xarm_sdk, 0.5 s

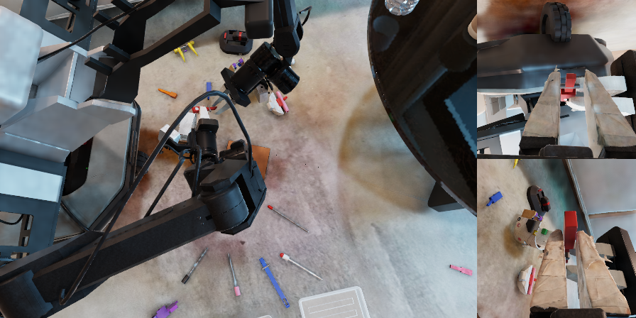R 203 81 244, -14 97 -22, 30 25 92, 9. L 240 105 234, -69 -38 -61, 38 -91 14, 23. Camera 298 -308 987, 0 33 -94, 100 0 0
right.set_servo_cartesian([203.1, 81.1, 244.1, 103.2, -19.1, -176.1])
right.set_gripper_position(72)
left.set_servo_cartesian([239.9, 104.7, 234.0, 167.1, 50.9, 12.4])
left.set_gripper_position(193)

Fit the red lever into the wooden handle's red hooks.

right.set_servo_cartesian([202.6, 81.1, 243.6, 103.3, -19.4, -176.1])
right.set_gripper_position(0)
left.set_servo_cartesian([238.2, 105.0, 232.1, 167.8, 51.6, 12.7])
left.set_gripper_position(0)
